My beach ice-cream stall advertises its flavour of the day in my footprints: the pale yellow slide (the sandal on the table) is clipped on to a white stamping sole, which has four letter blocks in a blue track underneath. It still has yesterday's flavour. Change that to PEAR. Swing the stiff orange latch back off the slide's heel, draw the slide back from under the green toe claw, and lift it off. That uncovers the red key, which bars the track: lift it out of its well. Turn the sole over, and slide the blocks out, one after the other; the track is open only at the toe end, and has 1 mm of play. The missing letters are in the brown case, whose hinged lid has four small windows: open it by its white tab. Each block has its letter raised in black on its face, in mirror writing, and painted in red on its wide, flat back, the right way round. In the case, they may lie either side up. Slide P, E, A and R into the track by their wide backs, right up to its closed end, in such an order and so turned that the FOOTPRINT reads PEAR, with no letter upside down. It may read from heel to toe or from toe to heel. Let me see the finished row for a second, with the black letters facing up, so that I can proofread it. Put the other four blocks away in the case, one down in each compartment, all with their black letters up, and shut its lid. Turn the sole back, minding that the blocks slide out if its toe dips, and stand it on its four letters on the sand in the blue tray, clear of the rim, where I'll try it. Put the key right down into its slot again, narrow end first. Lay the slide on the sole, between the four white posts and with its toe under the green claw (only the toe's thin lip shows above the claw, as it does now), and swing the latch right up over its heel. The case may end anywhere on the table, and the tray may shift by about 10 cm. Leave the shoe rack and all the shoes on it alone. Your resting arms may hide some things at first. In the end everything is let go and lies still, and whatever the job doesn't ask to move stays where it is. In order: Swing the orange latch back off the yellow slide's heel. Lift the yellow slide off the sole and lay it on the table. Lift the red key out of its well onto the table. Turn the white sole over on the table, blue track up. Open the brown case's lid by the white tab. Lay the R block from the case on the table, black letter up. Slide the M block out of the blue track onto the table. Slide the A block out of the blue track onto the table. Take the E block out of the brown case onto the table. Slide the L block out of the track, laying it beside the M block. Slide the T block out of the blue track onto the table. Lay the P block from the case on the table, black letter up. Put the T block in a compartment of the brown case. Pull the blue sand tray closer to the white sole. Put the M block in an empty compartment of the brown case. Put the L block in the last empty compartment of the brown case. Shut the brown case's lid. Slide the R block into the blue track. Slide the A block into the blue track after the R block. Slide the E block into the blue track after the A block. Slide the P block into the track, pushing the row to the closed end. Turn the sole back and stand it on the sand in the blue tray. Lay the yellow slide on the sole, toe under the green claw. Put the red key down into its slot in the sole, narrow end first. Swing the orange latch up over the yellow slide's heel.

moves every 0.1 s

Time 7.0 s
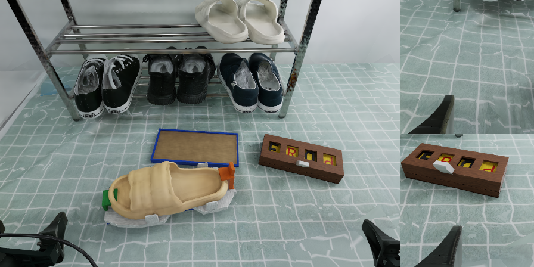C546 R584606298497542591600502502095 L431602298491540591599496511096

R494491501496495496460 L500500500494502505460
R489482502491490491460 L500501499488504510460
R484474505488486488460 L500500500484507514475
R482470508488484487479 L501499501484509515494
R480472511489483487492 L503499502483510514500
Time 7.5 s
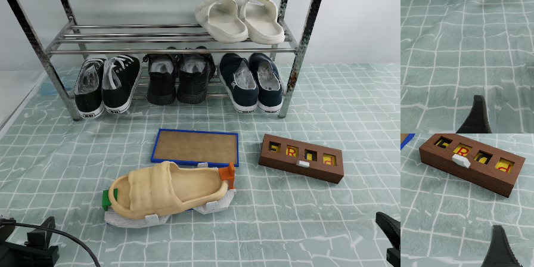C546 R580600299491553584599493514041 L431603298490552585599510505057

R480474512489483487500 L503499502483511513500
R478477514489482487500 L503499503483512513500
R477479516490481487500 L502500504484512513500
R475481517490480488500 L503500505484514512500
R472483518490479490500 L504501506484516511500
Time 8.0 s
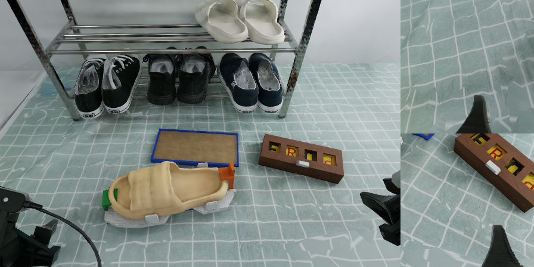C546 R570590306481569570588480543041 L432603299491571570594529483057

R471485519490479490500 L506501507483517508500
R470487520491479491500 L508502508484518506500
R468490520492478491500 L510502510484519505500
R466492520492477491500 L510503510485519505500
R465495520492477492500 L509503511485519504500
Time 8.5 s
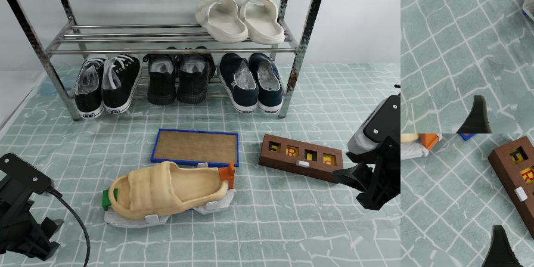C546 R558586314472580553568478570041 L434604302498584553583531454057

R465497519492478493500 L509504511485520503500
R464500518492478494500 L510505512486521502500
R462503518493477494500 L511505512487521500500
R461504516493476495500 L511506512488521499500
R461506515493476495500 L511506513488521498500
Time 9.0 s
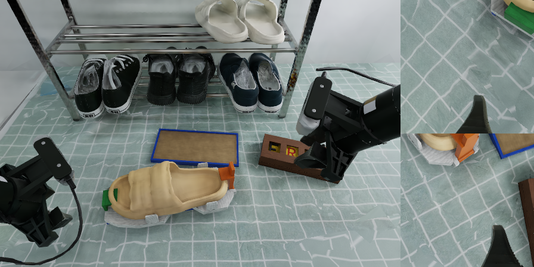C546 R544588323467588533542483589041 L438606307508593535564522427057

R460509514493476496500 L511507514489522497500
R459511512494476497500 L511507514490522496500
R459514510494475497500 L511508514491522494500
R460515508494476498500 L511508513492521493500
R471511505495483499500 L509506509494515494500
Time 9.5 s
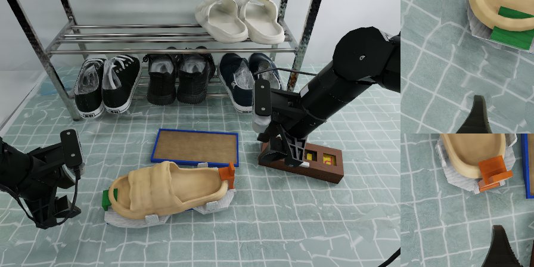C546 R528594329463592513511490599041 L441610312520596519540509409057

R476510502496486500500 L508505508496513494500
R478509501497487500500 L507504508497511494500
R479509501497487500500 L507504508497510495500
R481507500497488500500 L506504506497509495500
R485505499497491500500 L506503505497507496500
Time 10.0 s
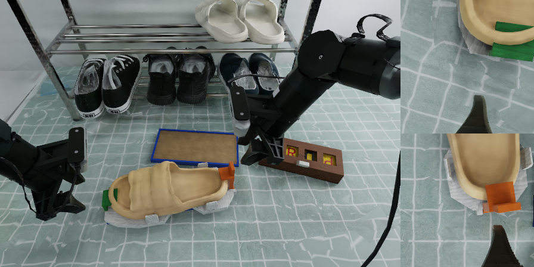C546 R521599330462593504496494600041 L442612315527596512527504404057

R487504499498492500500 L505502504498506496500
R488503499498493501500 L505502504498506496500
R489503499498493501500 L505502503498506496500
R489503498498494501500 L505502503498505496500
R489503498498494500500 L505502504498505496500
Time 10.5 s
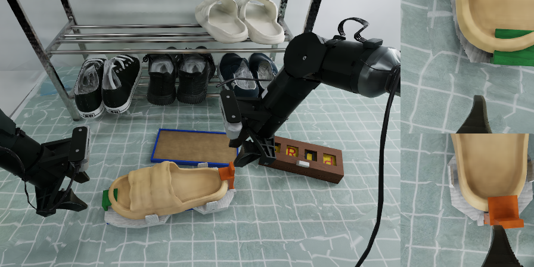C546 R517601331462593499489496599041 L443613317530595508520502402057

R491502498498495500500 L505502503498504496500
R494500498499496500500 L504501502499502497500
R496499498499497501500 L503500500499501497500
R497499498 L503500500
R497499498 L503500500
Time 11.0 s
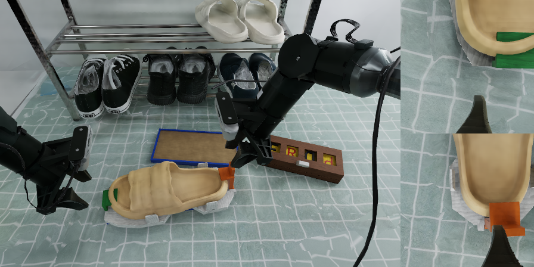C546 R516602331462592497486497599041 L443613317532594507517501402057

R497499498 L503500500
R498499499 L502500500
R498499499
hold
hold
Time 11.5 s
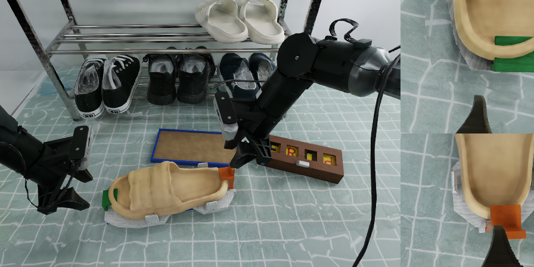C546 R516601330462592496485498599041 L444614317534594506517500401057

hold
hold
R496504498500500499460 L507507500
R492508497499499499460 L512512501
R490510496498499499475 L514515501
R492510498499500498495 L513516500
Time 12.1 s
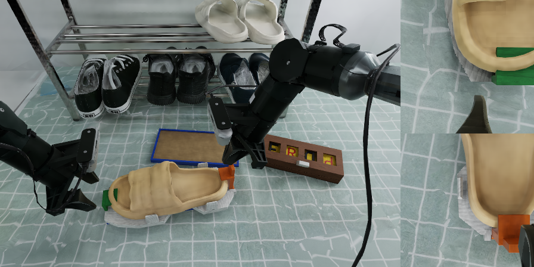C546 R513604329463593493482500598000 L447616318534594505516500401057

R495506499 L509512499
R496505501 L506511499
R497506502500502499500 L505511500
R497508502 L505512499
R498507503 L504509499
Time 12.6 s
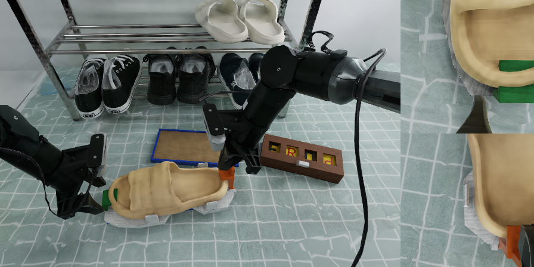C546 R511606327464593491481502598000 L449620318534594506517500401057

R498507503 L502509499
R498509503 L501510499
R498510502 L501510498
R500508502 L501508498
R501505501 L501505498
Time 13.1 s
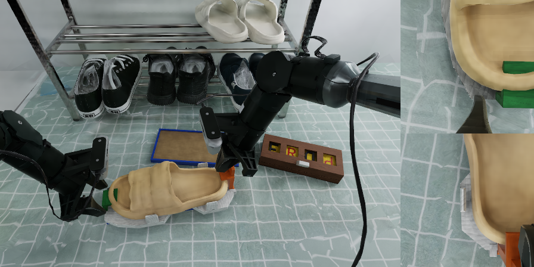C546 R510608327464593492482501598000 L449622318534594506518500402057

R501503501 L501504498
R501503502 L501504498
R501503502 L501504498
R501502502 L501503499
R501502501
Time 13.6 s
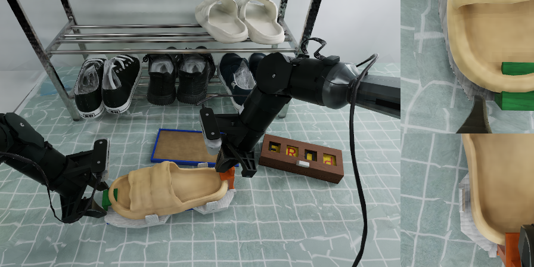C546 R510608328464593493483501598000 L450623318534594506518500402057

hold
hold
hold
hold
L500500500500500500460
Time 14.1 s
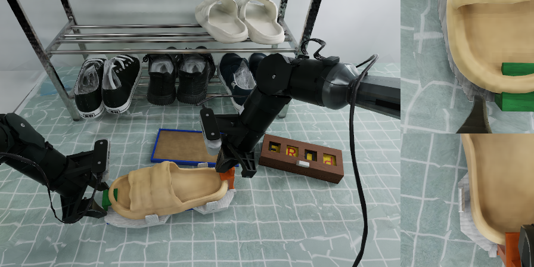C546 R510609328464593493483501599000 L450623318534594506518500402049

L500500500500500500460
L500500500500500500460
L500499500500500500466
L500500500500500500466
L500500500500500500466
R509499502
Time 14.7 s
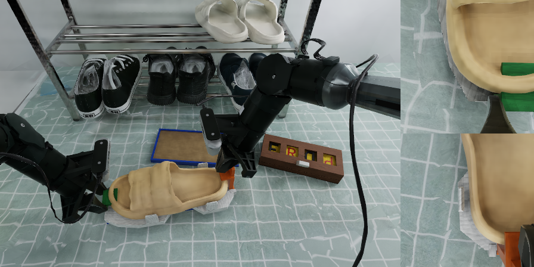C546 R510609328464593493483501599000 L450623318534594506518500402036

R518499504
R524500505
R528498506
R529501507
R529504507
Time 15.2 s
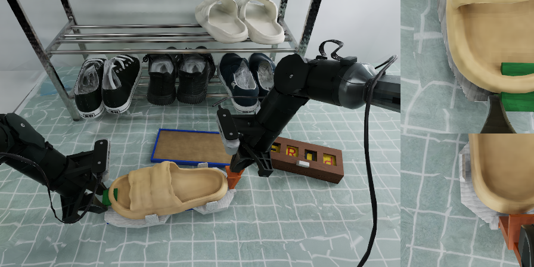C546 R519610329464593492483502599000 L450623318534594506518500402036

R527507507
R526508506
R524511506
R523513506
R516508505
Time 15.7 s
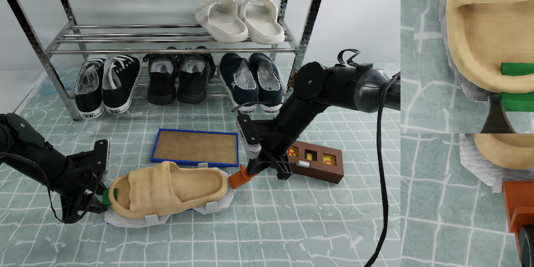C546 R528615331464593492483502599000 L450623318534594506518500402036

R514509504
R512511504
R512512503
R509510503
R507510502
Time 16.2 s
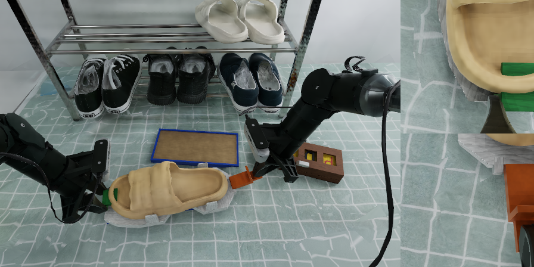C546 R531618331463593493483501599000 L450623318534594506518500402036

R506511502
R506512502
R506512502
R506512502
R506510502
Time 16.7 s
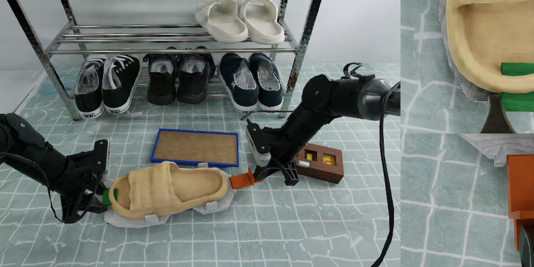C546 R533622332463593493483500598000 L450623318534594506518500402036

R505507501
R503505501
R502504501
R502504500
R502503500
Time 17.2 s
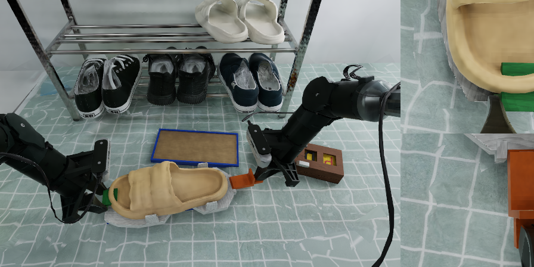C546 R533623332463593493483501599000 L450623318534594506518500402036

R502503500
R502502500
hold
hold
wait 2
R498485499500499500540 L500500500500500500521
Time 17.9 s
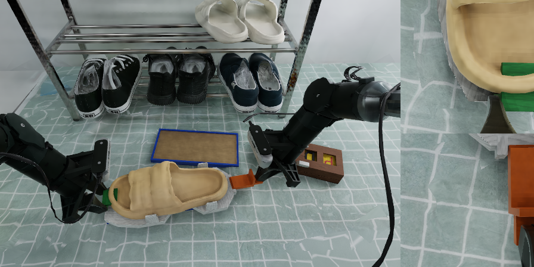C546 R534623332463593493483501599000 L450623318534594506518500402036

R498470499500499500540 L500500500500500500521
R497458500501500500540 L500500500500500500517
R488459497501500501540
R479467495501500502540
R467476492500499503533 L496492499
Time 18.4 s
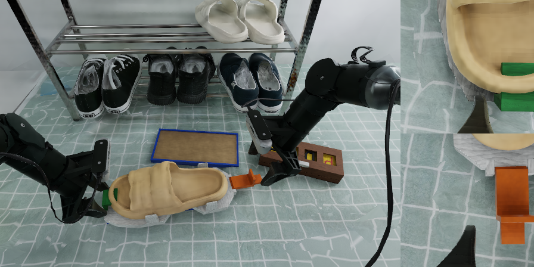C546 R530614332462592493484501599083 L450623318534594506517500402055

R460479490500499503517 L491484499
R460481491500499503506 L489480498
R470485493 L490482500
R475488493499500503500 L486484499
R478489494499500503500 L483486499
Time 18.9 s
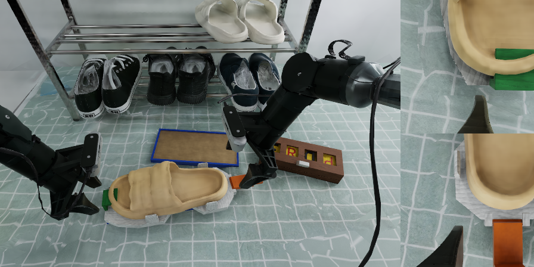C546 R519609330460591493483500598094 L447618317535594505518499402055

R479489494 L482487498
R480490495 L484488498
R483490495499500502500 L486489499
R485491496 L488490499
R486491496 L488491499
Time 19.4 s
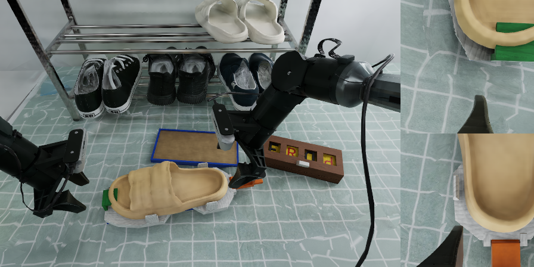C546 R513608330459591493483500599094 L441615317535594505518499402055

R486491495 L489491499501502502500
R486491495499500502500 L489491499
R489492495 L491492499
R492493496 L493494500
R493493497 L495495500
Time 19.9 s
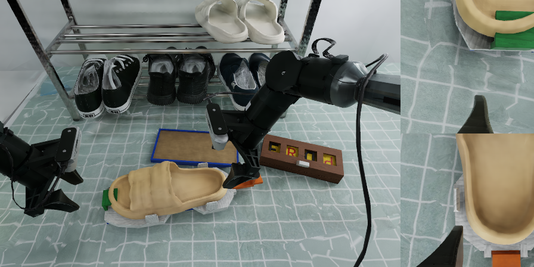C546 R511608329458590493484500599094 L439614316534594505517499402055

R494493497 L496495500
R494492497 L496495500
R494493497 L496495500
R496494497 L497496500
R498496498 L499498500
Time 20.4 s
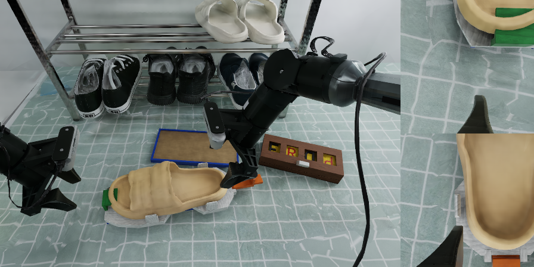C546 R509607329457590492483501599094 L438613317533594505517500401055

R499497499
R500497500
R500498500
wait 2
R487505497
R474512493501499500500
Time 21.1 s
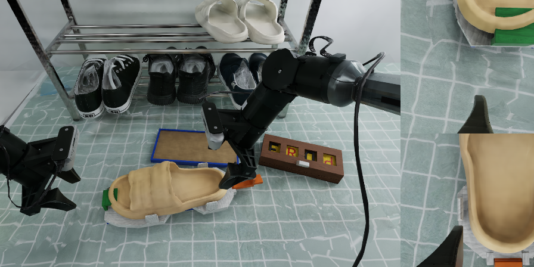C546 R507606327457590491483501598094 L438613317533594505517500401055

R467517492
R475517496
R481519500
R485519502
R487518503
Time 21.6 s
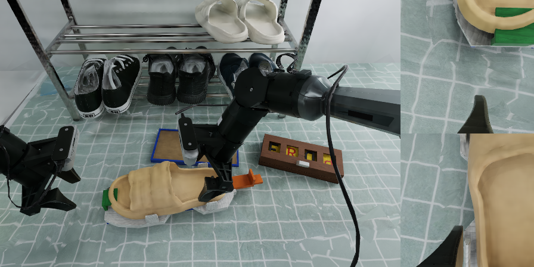C546 R498612324458590490481502598094 L438613317533594505517500401055

R491518502501500500500
R494517502
R496516503
R498515502
R499515501
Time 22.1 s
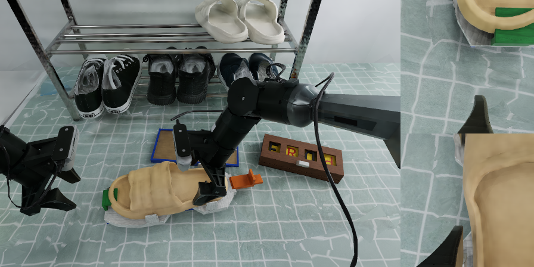C546 R496616324457590491482501598094 L438613317533594505517500401055

R499515501
R499516501
R499517501
R500515500
R500512500
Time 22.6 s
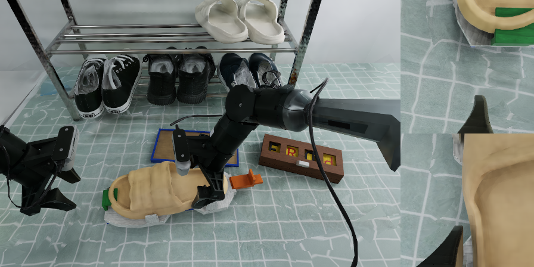C546 R495619324457590491482501598094 L438613317533594505517500401055

R500509501
R501508501
R501508501
R501507501
R501506501
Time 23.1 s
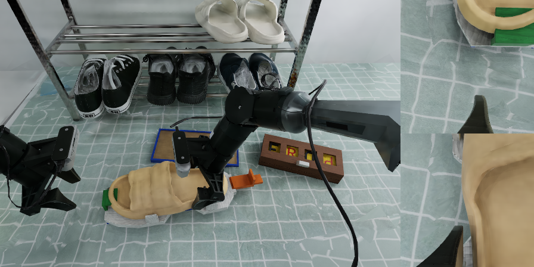C546 R495620324457590491482501598094 L438613317533594505517500401055

R501504500
R501503500
R501502500
hold
hold
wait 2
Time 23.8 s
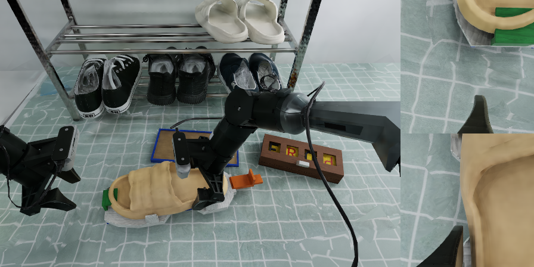C546 R495621325457590492482500598094 L438613317533594505517500401055

R500500499500500500465 L500500500500500500466
R500500499499500500465 L500500500500500500466
R500500499499500500473 L500500500500500500480
R500500500500500500475
R500500500500500500476
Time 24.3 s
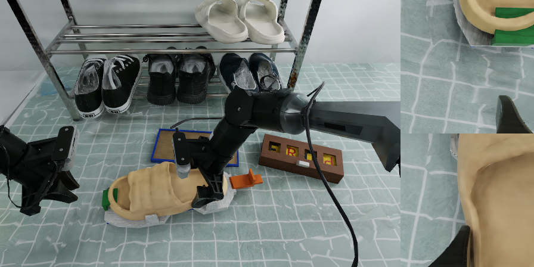C546 R495621325457590492482500598084 L438613317533594505517500401022

R500500500500500500476
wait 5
R499493501501500496490
R499487501503500492490
R501481501503501487490
R503478501504501485490
R511483503503501488490
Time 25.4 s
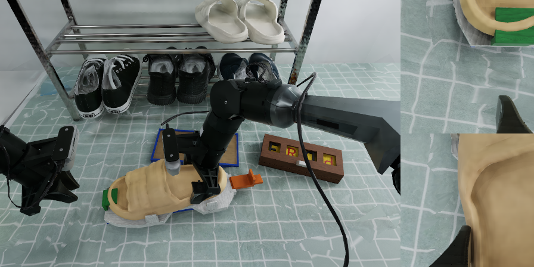C546 R495617324469595494481501598084 L438613317533594505517500401022

R518488505503501492490
R519490505502500496490 L505500500500492500500
R520488506501500499490 L510501500500484499500
R523480506500501503490 L514502500499478499500
R525472506500501507490 L516504500499475499500
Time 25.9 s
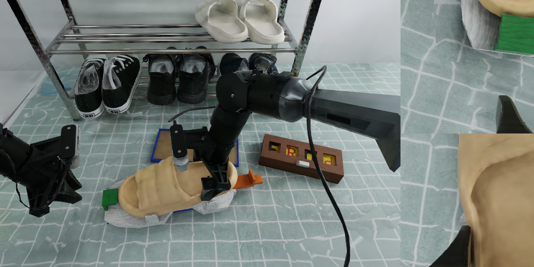C546 R501614325472596493482502598083 L441613316531594510531500405022

R531472504501507507490 L515503501500476499500
R537476503502511506490 L513503501500478499500
R536482503503513504490 L510503501500481499500
R537485506503514504490 L510503501500483499500
R538485507504516504490 L510502501500483499500
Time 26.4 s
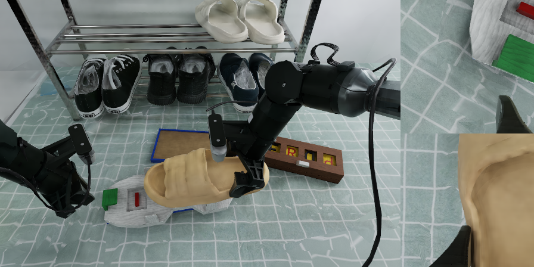C546 R517609324468595496496503600083 L446613316528594517554499416022

R541485507504517503490 L510502501500483499500
R528486507504513503490 L506503501500487500500
R528487506504513503490 L505503500500487500500
R532487506504515503490 L506503500500486500500
R540487506504517503490 L507503500500485500500
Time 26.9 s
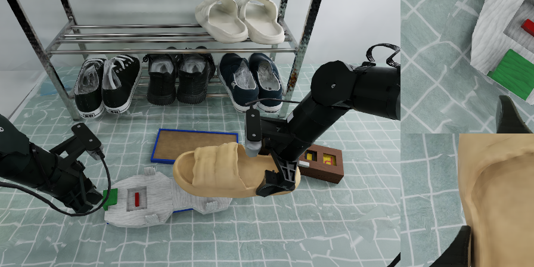C546 R531607324467594503513502599083 L449613316525594522569498427022

R529488506504513502490 L505503500500488500500
R529487506504513502490 L505503500500488500500
R534487506504515502490 L506503500500487501500
R542487506504518502490 L507503500500485501500
R530489506504513502490 L504503501500488500500
